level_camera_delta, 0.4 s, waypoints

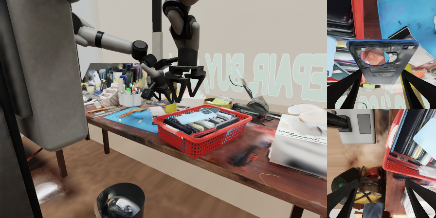R 67 125 523, -2 100 -1, 58 2 82, 89. L 10 209 791, 27 92 30, -75 0 66, 72. Camera 349, 0 30 95, 100 0 0

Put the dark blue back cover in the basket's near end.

L532495439500555498488
